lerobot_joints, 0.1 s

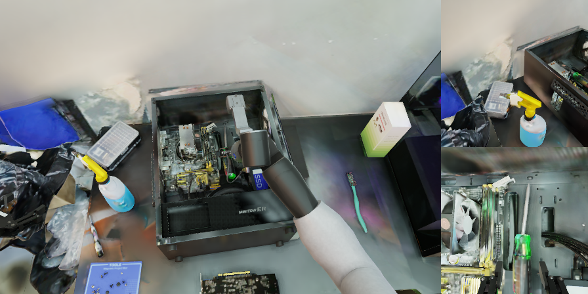R joints 41 6 -35 -74 90 59 -68, 568 -24 100, 44 15 -89, 9 -99 -13, 46. L joints 26 42 -57 -120 -17 55 -68, 366 418 295, 75 -33 -58, -41 -91 -2, 70. Camera 138 32 878, 50 -3 -86, -6 -100 0
{"right_j1.pos": 41.4, "right_j2.pos": 5.5, "right_j3.pos": -34.6, "right_j4.pos": -73.9, "right_j5.pos": 90.3, "right_j6.pos": 59.0, "right_j7.pos": -67.9, "right_grip.pos": 66, "left_j1.pos": 25.6, "left_j2.pos": 42.1, "left_j3.pos": -56.7, "left_j4.pos": -120.2, "left_j5.pos": -17.4, "left_j6.pos": 55.4, "left_j7.pos": -68.3, "left_grip.pos": 100}

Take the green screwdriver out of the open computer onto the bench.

{"right_j1.pos": 41.6, "right_j2.pos": 4.9, "right_j3.pos": -36.5, "right_j4.pos": -70.6, "right_j5.pos": 87.3, "right_j6.pos": 57.5, "right_j7.pos": -65.4, "right_grip.pos": 66, "left_j1.pos": 25.6, "left_j2.pos": 42.1, "left_j3.pos": -56.7, "left_j4.pos": -120.2, "left_j5.pos": -17.4, "left_j6.pos": 55.4, "left_j7.pos": -68.3, "left_grip.pos": 100}
